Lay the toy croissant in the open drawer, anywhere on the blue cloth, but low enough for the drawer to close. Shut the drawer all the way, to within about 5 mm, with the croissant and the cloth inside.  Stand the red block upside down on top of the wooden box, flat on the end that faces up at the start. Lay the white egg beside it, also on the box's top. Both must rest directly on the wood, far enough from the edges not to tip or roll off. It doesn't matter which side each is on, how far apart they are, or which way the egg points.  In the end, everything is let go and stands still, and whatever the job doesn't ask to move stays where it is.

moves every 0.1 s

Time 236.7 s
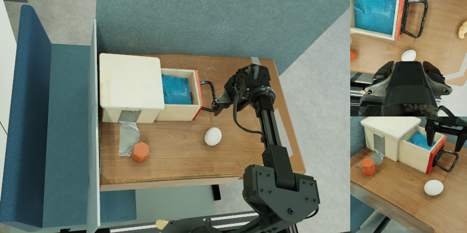C561 R572662340502600503405503469056

R501507497502511499500
R501513495505521499500
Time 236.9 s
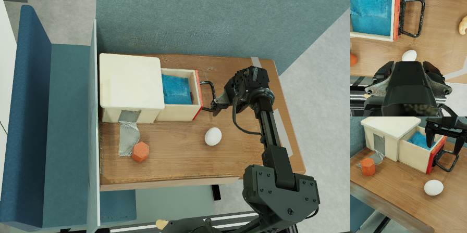C561 R572665340502600504402503480056

R503523491507531499500
R504529489509539499500
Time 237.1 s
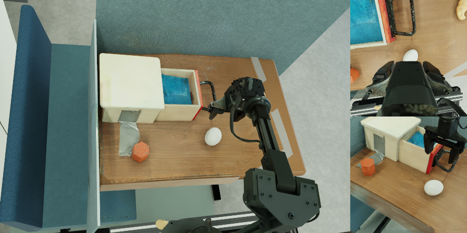C561 R572670338505599509400504507056

R504535488508538500500
R504537489507535501500
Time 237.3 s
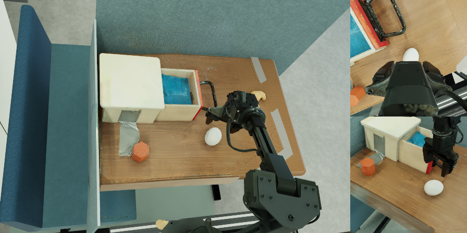C561 R573676336507599513405503530056

R503531492505524502500
R501525495503514502500
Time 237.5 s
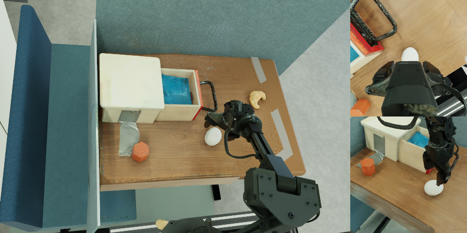C561 R574682335509598517414499550056

R501515498501507501500
R501506499
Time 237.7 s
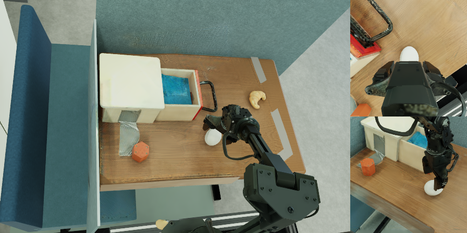C561 R574685334509598517416498553056

hold
hold
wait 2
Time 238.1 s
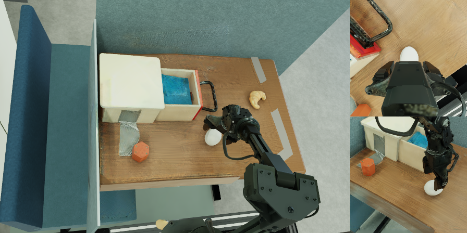C561 R574685334509598517416498553056

hold
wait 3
R501510502
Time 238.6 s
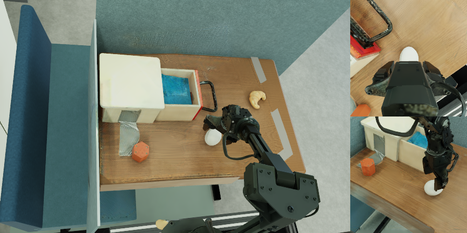C561 R575685334509598517415499553056

R503520504500499499500
R503523502
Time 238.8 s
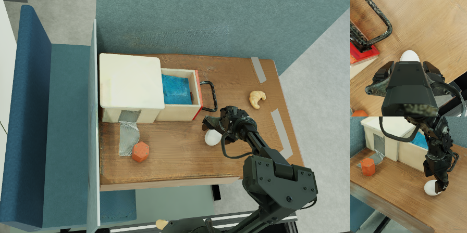C561 R575690335510598518415499552056

R502521501
R501515500
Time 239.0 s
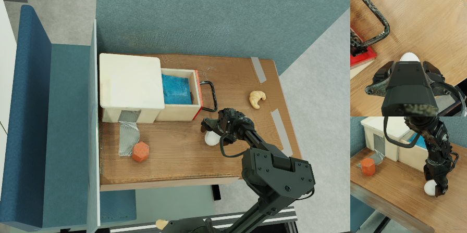C561 R576693336510598518415499552056

R500510500
R500505500500500500494
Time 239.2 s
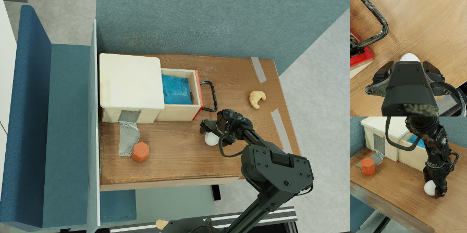C561 R576695336510598518415499552055

R501503500500500500494
R500501500500500500488
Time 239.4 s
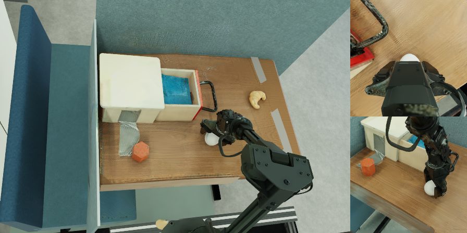C561 R576695336510598518415499552049

R500500499500500500488
R500500500500500500488
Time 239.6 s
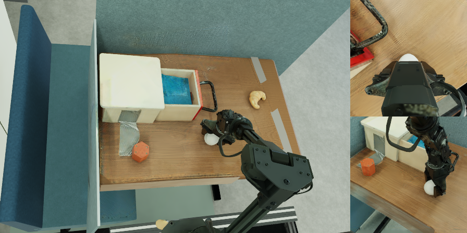C561 R576695336510598518415499552043

R500500500500501500488
R500500499500500500494
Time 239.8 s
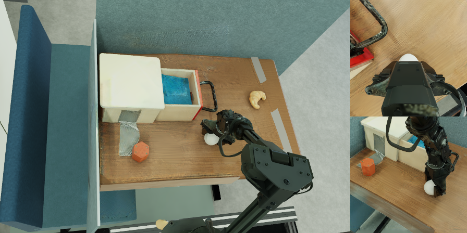C561 R576695336510598518415499553043

R497482502500499500494
R495464504501499500494
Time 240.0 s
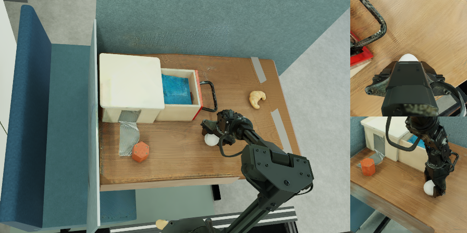C561 R576693335510598516415500553043

R487448507501497500504
R479436513501494500500
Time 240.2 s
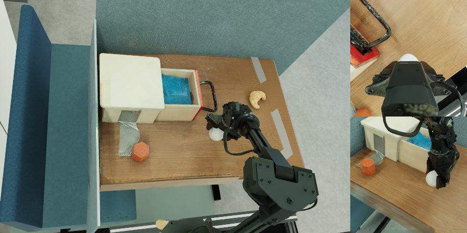C561 R575683336511598515416501554043

R464443518499492500500
R452453523498490501500
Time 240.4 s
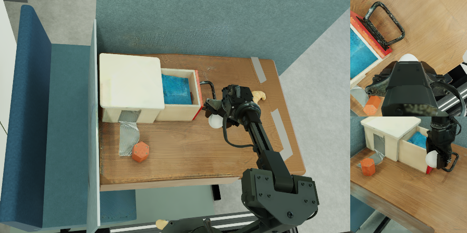C561 R569671340510598514413502549043

R442467526498489500500
R438475528498490499500
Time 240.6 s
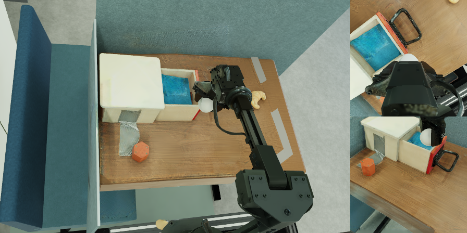C561 R558664346509598515411501545043

R434486527497490499500
R432492527499491499500
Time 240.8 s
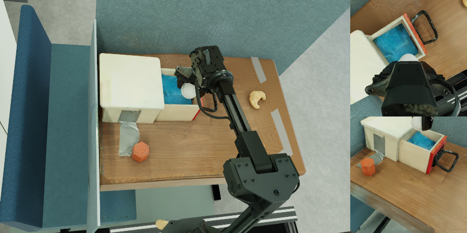C561 R546661353509599514409502540043

R432497526500493499500
R431501525501494499500
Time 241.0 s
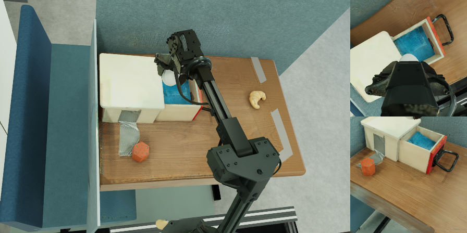C561 R534659359508598516407502538043

R438509522502496500500
R445515518503497501500
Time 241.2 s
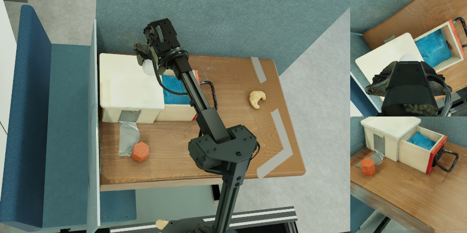C561 R522661364507598519407500536043

R463520510502498501500
R478521504
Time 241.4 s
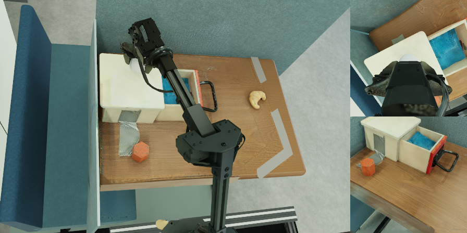C561 R517665366507598519407500536043

R489515500
R494511499
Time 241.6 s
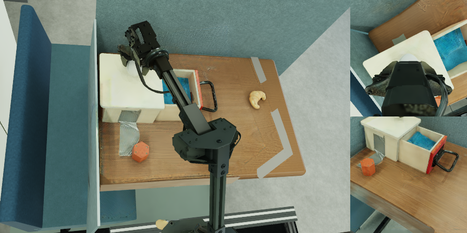C561 R516668366507598518407500536043

R495505498501499500514
R495502497500499500514
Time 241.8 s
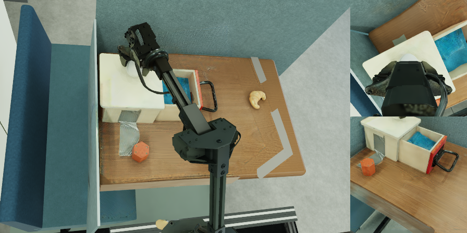C561 R516669367507598519407499536051

R495499498501499500509
R495499498
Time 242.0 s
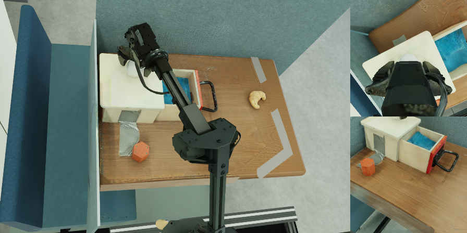C561 R516669367507598520407499536055

R495499497
R494499497
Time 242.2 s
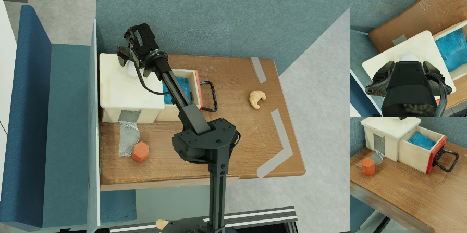C561 R516669367507598520407500536055

R496500498
hold
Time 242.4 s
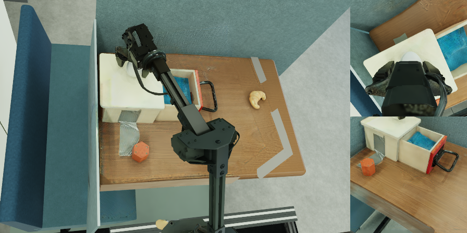C561 R515669366507598520406500535055

hold
hold
R499485498
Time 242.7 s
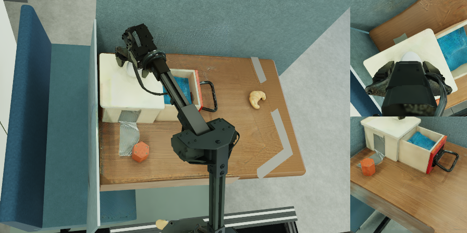C561 R515669366507598520407500535055

R498469496501499501500
R511468501500501500500
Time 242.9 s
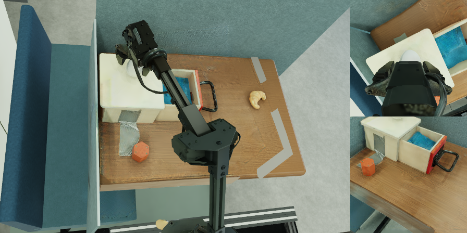C561 R515664366507598520407500536055

R524471506499503500500
R546488510496505500500
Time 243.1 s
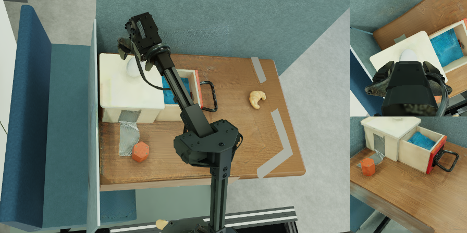C561 R517660366508598519407500536055

R565501514495507499500
R576511515495509499500
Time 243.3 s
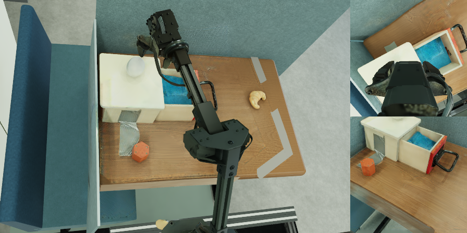C561 R530660369510598516408502540055

R576519514495510500500
R572520511496509501500
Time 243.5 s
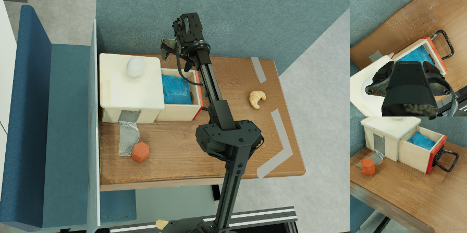C561 R544663371511599513411504545055

R571520509497509501500
R572522506498509502500
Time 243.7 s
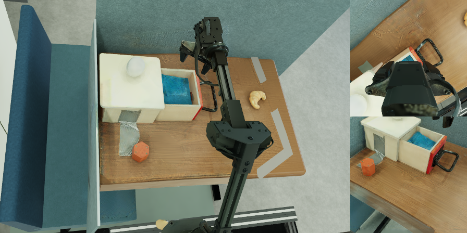C561 R557666373511599512413504549055

R572525505499509502500
R572524503500509501500
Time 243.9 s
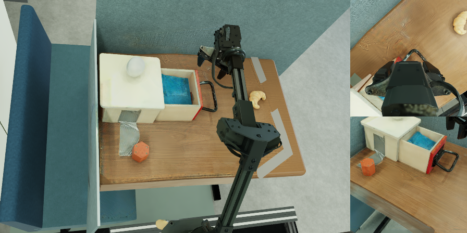C561 R570671374511599511416503554055

R572522502501508501500
R571523500502508501500
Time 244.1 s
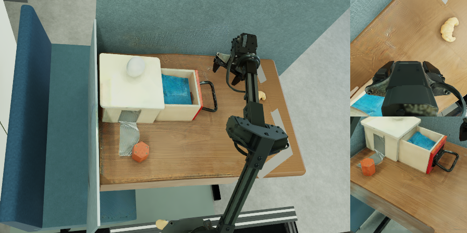C561 R580675374511599510417503556055

R571525498503508501500
R568526496503507500500
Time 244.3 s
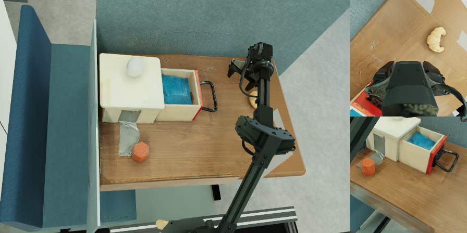C561 R593679375511599512420502560055

R565527494503507500500
R548525494502506500500
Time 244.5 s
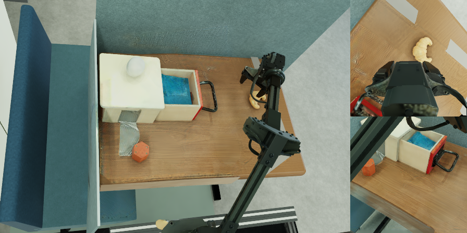C561 R607686374513598514424501564055

R533521495502504500500
R517512497
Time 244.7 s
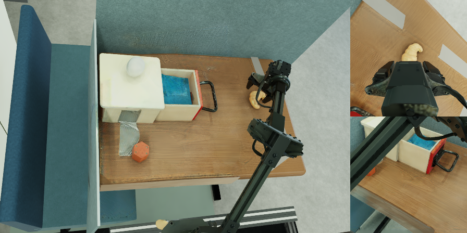C561 R613689373513598515425500566055

R507503499
R503500500
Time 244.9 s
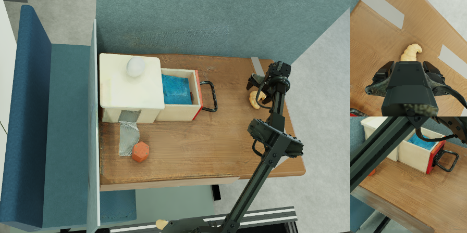C561 R613690373513598515425500566055

R503499500
R503499500
R503499501
